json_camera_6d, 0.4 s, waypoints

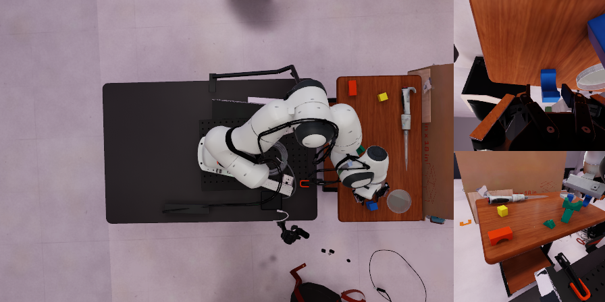R 571 200 1957, 17 58 80, 97 -22 -4, 55. Camera 2018, -3 3 -100
{"arm": {"position": [0.571, 0.200, 1.957], "rotation": [-0.157, -0.786, 0.598, 0.974, -0.225, -0.040], "gripper": 0.055}}

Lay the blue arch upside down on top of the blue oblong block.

{"arm": {"position": [0.579, 0.208, 1.956], "rotation": [-0.170, -0.763, 0.624, 0.970, -0.241, -0.031], "gripper": 0.055}}
